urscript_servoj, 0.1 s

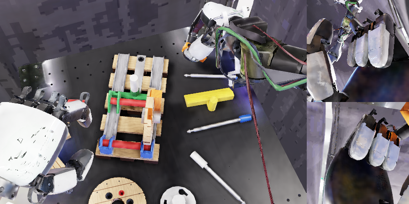R joints -24 -83 95 109 35 -121, 622 -141 57, 34 73 -59, -86 50 12, 15, tips 33 89 69, 33 49 74, 25 75 6, 39 75 -6, 52 74 -22. L joints 42 -35 40 -4 -50 55, 402 108 214, 13 -78 -61, 83 -26 50, 32, tips 23 -96 69, 22 -39 72, 23 -72 9, 39 -70 -3, 56 -67 -12. Camera 171 74 698, 47 -14 -87, -29 -96 0
servoj([-0.4106, -1.4494, 1.6612, 1.8940, 0.6022, -2.1108]) # right
rq_move(216) # right
set_thumb([0.033, 0.089, 0.069]) # right
set_index([0.033, 0.049, 0.074]) # right
set_middle([0.025, 0.075, 0.006]) # right
set_ring([0.039, 0.075, -0.006]) # right
set_little([0.052, 0.074, -0.022]) # right
servoj([0.7300, -0.6181, 0.6936, -0.0702, -0.8661, 0.9576]) # left
rq_move(169) # left
set_thumb([0.023, -0.096, 0.069]) # left
set_index([0.022, -0.039, 0.072]) # left
set_middle([0.023, -0.072, 0.009]) # left
set_ring([0.039, -0.070, -0.003]) # left
set_little([0.056, -0.067, -0.012]) # left

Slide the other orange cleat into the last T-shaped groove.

servoj([-0.4202, -1.3587, 1.5828, 1.8434, 0.5279, -1.9809]) # right
rq_move(255) # right
servoj([0.7503, -0.6705, 0.6167, -0.1399, -0.9718, 1.0639]) # left
rq_move(175) # left
